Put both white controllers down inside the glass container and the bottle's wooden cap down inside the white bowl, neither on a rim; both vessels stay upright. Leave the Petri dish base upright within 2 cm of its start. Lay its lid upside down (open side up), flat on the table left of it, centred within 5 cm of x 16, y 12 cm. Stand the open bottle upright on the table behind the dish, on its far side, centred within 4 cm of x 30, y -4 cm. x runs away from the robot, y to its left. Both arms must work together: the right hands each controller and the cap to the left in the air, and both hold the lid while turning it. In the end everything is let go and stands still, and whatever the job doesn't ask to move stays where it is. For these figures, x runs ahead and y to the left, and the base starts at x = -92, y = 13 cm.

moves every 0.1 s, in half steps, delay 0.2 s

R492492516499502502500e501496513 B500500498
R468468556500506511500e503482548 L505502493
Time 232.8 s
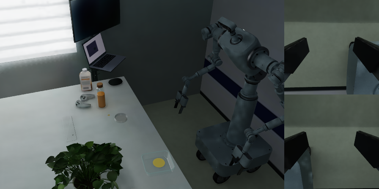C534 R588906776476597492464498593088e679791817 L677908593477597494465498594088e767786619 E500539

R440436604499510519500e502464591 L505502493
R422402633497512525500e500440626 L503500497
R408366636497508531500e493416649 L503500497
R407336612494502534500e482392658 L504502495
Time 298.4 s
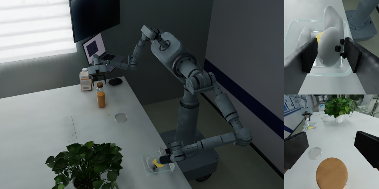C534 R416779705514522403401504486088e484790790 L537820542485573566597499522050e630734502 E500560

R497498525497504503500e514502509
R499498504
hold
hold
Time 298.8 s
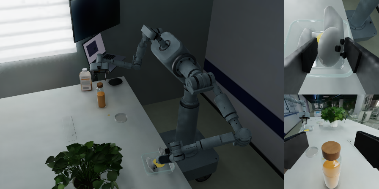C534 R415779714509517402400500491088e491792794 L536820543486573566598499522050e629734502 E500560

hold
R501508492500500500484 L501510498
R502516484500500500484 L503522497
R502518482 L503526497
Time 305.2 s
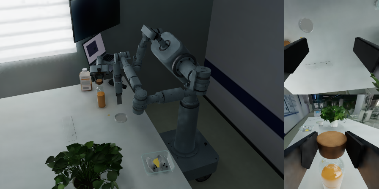C534 R416781707509517402400500491047e491793791 L461764622500600499518499402088e498703546 E500560

hold
R501500492e501500498
R502506465501500498490e499502491
R506512430504500495490e495502483
R513514400505498493490e493502478
R522514374504498495490e491502473
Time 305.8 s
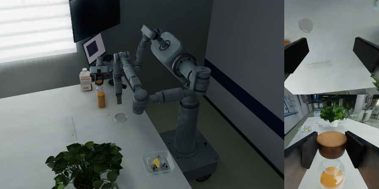C534 R416782700509518402400502492047e491793789 L461764622500600499517499402088e498703546 E500560

R535512355506498496490e490502469
R553506347505496498490e487500466
R567498343e487500466
R581490346499494502490e484498467
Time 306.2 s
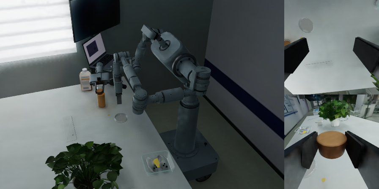C534 R424785665510522403401506491047e488793782 L461764622500600499517499402088e498703546 E500560

R594482357499492504490e482496466
R600474370498494506490e484496469
R602470388496494505490e484496473
R600468411494492504490e487494478
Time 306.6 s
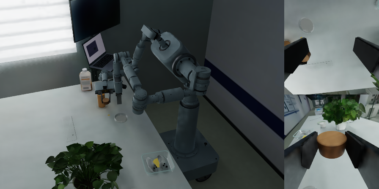C534 R441782638512522403401504488047e486793777 L461764622500600499517499402088e498703546 E500560

R586470431494494506490e489496483
R566476453494496504490e491496488
R541486474e496498494
R516496491e499500497
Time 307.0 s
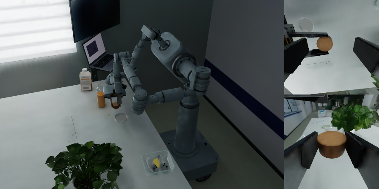C534 R459777622515518403401500485047e483792773 L461764622500600499517499402088e498703546 E500560

hold
hold
hold
hold
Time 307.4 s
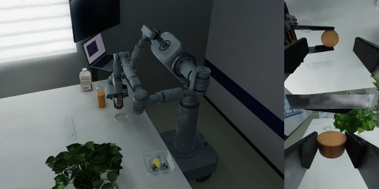C534 R461776621515518403401500484047e483792772 L461764622500600499517499402088e498704546 E500560

L499510502499500502482
L499518502500500500482
L500520500500500500495
L499518502
L499516502
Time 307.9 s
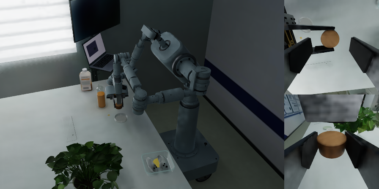C534 R461776621515518403401500484047e483792772 L461766622500600499517499401072e498705546 E500560

L500514500
L500512500
L500512500
L501512498
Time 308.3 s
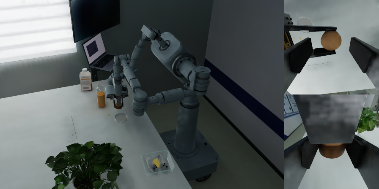C534 R461776621515518403401500484047e483792772 L461770623500600499517499401072e498707546 E500560

L501510498
L500508500
L500508500
L500508500
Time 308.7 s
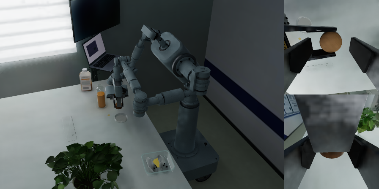C534 R461776621515518403401500484047e483792772 L461772622500600499517499401072e498708546 E500560

L500506500
L500506500
L500506500
L502504501
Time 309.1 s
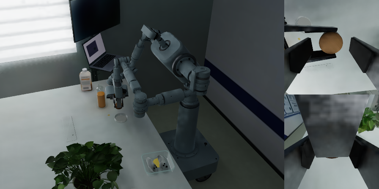C534 R461776621515518403401500484047e483792772 L461773623500600499517499401072e498709546 E500560

L500504500
L500504500
L500504500
L500504500
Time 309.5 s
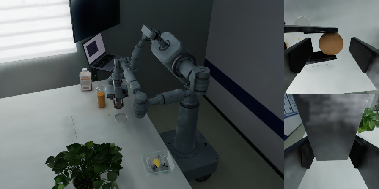C534 R461776621515518403401500484047e483792772 L461774623500600499517499401072e498709546 E500560

L500506500
L500506500
L500504500
L500504500
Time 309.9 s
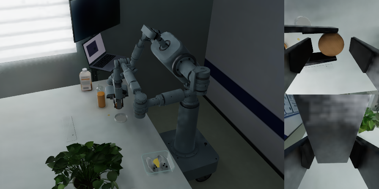C534 R461776621515518403401500484047e483792772 L461775623500600499517499401072e498710546 E500560

hold
L501502498500500500460
L501500498500500500460
L500500500500500500460
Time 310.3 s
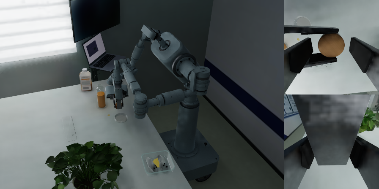C534 R461776621515518403401500484047e483792772 L461776622500600499517499401054e498710546 E500560

L500500500500500500460
L500500500500500500460
L500500500500500500460
hold
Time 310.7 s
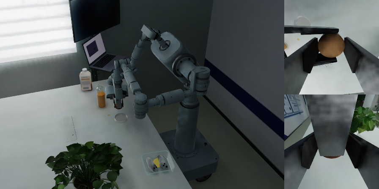C534 R461776621515518403401500484047e483792772 L461776623500600499517499401047e499710546 E500560

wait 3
R500498500500500500540
R500498500500500500540
R500500500500500500531
R500500500500500500510
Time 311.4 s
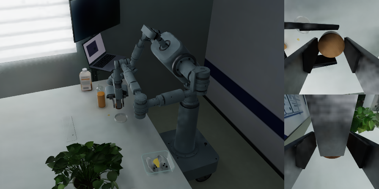C534 R461776621515518403401500484083e483792772 L461776623500600499517499401047e499710546 E500560

hold
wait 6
R497504509500498500500e497498508
R486512538504494499500e488490528
R471520575509488499500e474480554
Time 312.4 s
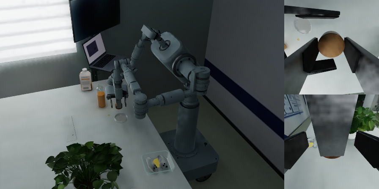C534 R461776623517518403402500482088e481791776 L461776623500600499517499401047e499710545 E500560

R459516608511486500500e463468578
R454504634511484500500e462456595
R456486652508480503500e459446602
R459462660503478503500e463436603
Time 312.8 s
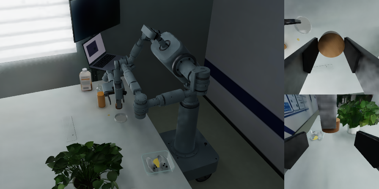C534 R455779644528524407404503472088e476785788 L461776622500600499517499402047e499710545 E500560

R466444658502478505500e466428600
R477434647500480506500e472428590
R486432627497482508500e481434576
R491442595498486506500e487448555
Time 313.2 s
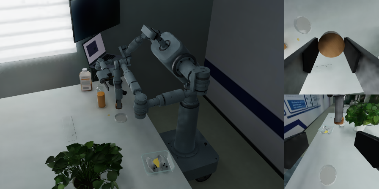C534 R449767678543526414411500455088e469772807 L461776622500600499517499402047e499710545 E500560

R495466556499492504500e493468531
R498488518e498488512
hold
hold
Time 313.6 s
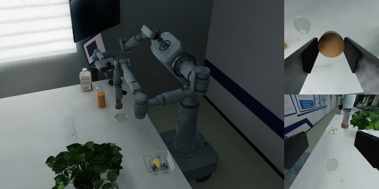C534 R448758691549526416414496449088e467764816 L461776623500600499517499401047e499710545 E500560

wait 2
R493502502497502501500e503506497
R469510504497506503500e511522487
R441522511494512504500e518540473
R420534520492518505500e533556463
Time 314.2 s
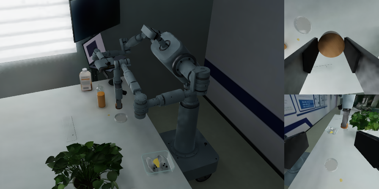C534 R445759692547526415413494451088e469767814 L461776623500600499517499401047e499710545 E500560

R409552535492522504500e543566456
R407566552492528499500e554568451
R417580566494530494500e564568451
R434592578495530490500e566562452
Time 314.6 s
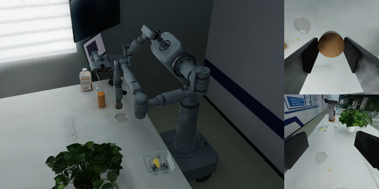C534 R426770699531522408407489466088e477778806 L461776622500600499517499401047e499710545 E500560

R451594582496530488500e567552456
R473590575498524489500e560542464
R489572560498518489500e546528472
R497542537499512491500e529516485
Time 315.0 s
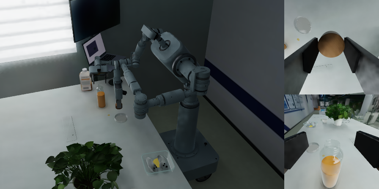C534 R415790716513518403401496486088e489789798 L461776622500600499517499401047e499710545 E500560

R499516515e513506494
hold
hold
hold
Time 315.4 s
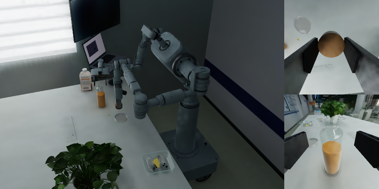C534 R415796721509517402400500491088e494793795 L461776622500600499517499401047e499711545 E500560

hold
L498498493503496499490e505506491
L495500473510482497490e518522468
L493502442517462495490e538542437
L493506408520446490490e560562411
L496510375524434487490e585574394
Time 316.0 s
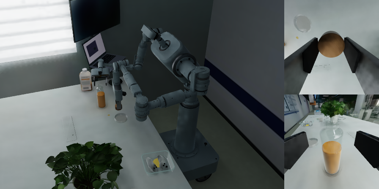C534 R415796722509517402400500491088e494793795 L460776614502600508537507407047e507718534 E500560

L505518344526420488490e614580383
L521526316522412485490e639578384
L541530296519410483490e656568394
L560528284514408484490e671554406
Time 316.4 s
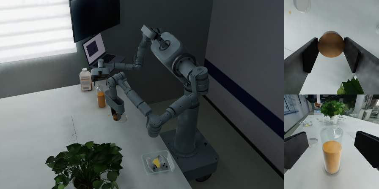C534 R415796722509517402400500491088e494793795 L461780584502597525579514440047e526731516 E500560

L581526285508412484490e676534423
L593518298503418484490e669516441
L598508320501428485490e653500459
L593500353500440489490e629490472
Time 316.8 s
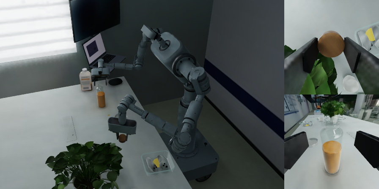C534 R415796722509517402400500491088e494793795 L477784539494595531600505504047e560739499 E500560

L574496393496456492490e597488484
L545496440497476497490e554490492
L516498478500492500490e520496497
L504500495
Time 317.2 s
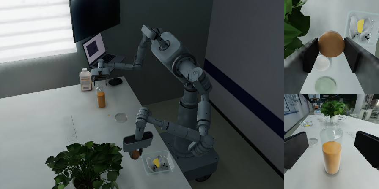C534 R415796721509517402400500490088e493793795 L493784514489596526593500537047e582738493 E500560

hold
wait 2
L488516481500488500490e497508503
L464560431499458497490e497526509
L457614380498430495490e498544518
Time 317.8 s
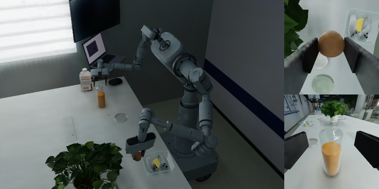C534 R415796720510517402400500490088e493793794 L493785512488596526591500542047e585740494 E500560

L480652352495420492490e504556525
L512652362493428489490e506554525
L523606413495454490490e506536519
L513544471498484495490e502514507
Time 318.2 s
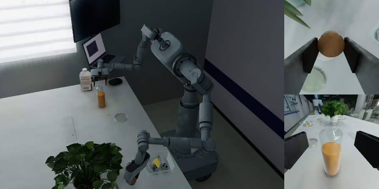C534 R415796720510517402400500490088e493793794 L488813482481597512555500584047e585747497 E500560

L501508496
hold
hold
hold
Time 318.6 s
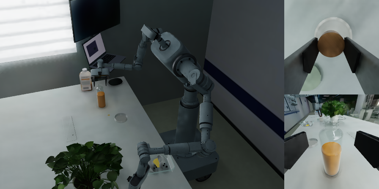C534 R415796720510517402400500490088e493793793 L490819478483598510549500587047e586751499 E500560

R502506490 L499504504
R501512479 L497508509
R502514477 L497510509
R502514477 L495510509
R502510484 L497508508
R502508484 L499508504
